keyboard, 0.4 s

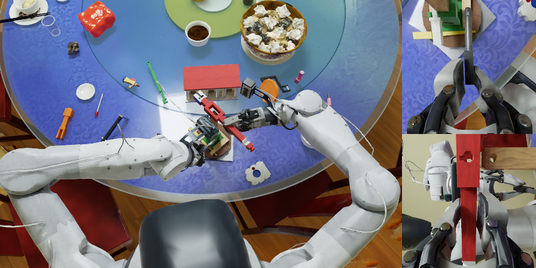R 67 874 366, -98 0 -20, 0 100 -1, 19. L -11 983 313, 38 86 33, 66 -1 -75, 10. Camera 1139, -1 93 36, 100 1 0

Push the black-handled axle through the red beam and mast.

R> f9 x19 L> x10
